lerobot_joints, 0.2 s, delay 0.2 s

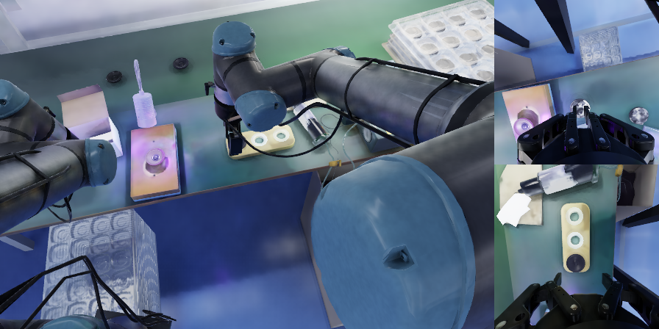R joints 120 -58 90 -124 -84 -79, 503 162 61, -2 10 -99, -95 -32 -2, 87. L joints 99 -90 137 -143 -94 1, 374 479 54, 11 -5 -99, -13 99 -6, 20. Camera 40 29 751, 49 10 -86, 13 -99 -4
{"right_j1.pos": 119.7, "right_j2.pos": -58.2, "right_j3.pos": 90.0, "right_j4.pos": -124.1, "right_j5.pos": -84.5, "right_j6.pos": -78.7, "right_grip.pos": 99, "left_j1.pos": 99.1, "left_j2.pos": -89.6, "left_j3.pos": 136.6, "left_j4.pos": -142.9, "left_j5.pos": -93.8, "left_j6.pos": 0.9, "left_grip.pos": 23}

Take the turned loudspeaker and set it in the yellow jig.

{"right_j1.pos": 118.6, "right_j2.pos": -62.4, "right_j3.pos": 97.5, "right_j4.pos": -132.6, "right_j5.pos": -75.2, "right_j6.pos": -76.0, "right_grip.pos": 100, "left_j1.pos": 104.2, "left_j2.pos": -89.9, "left_j3.pos": 133.0, "left_j4.pos": -136.1, "left_j5.pos": -104.5, "left_j6.pos": 6.8, "left_grip.pos": 0}
